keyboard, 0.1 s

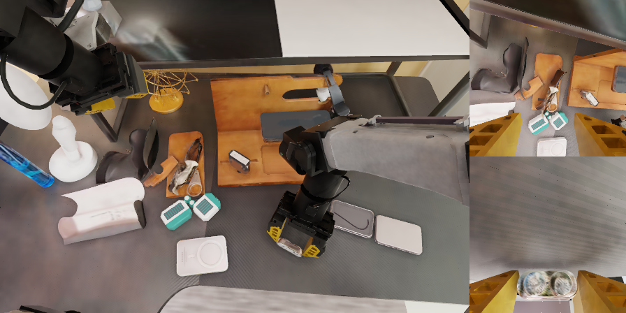R 99 534 127, -23 87 -44, 88 -1 -48, 51. L -190 301 304, 15 90 41, 95 -24 18, 47. Camera 552, -2 85 53, 100 3 0

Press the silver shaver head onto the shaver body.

R> a5 r12 w5 i2 l1 x11
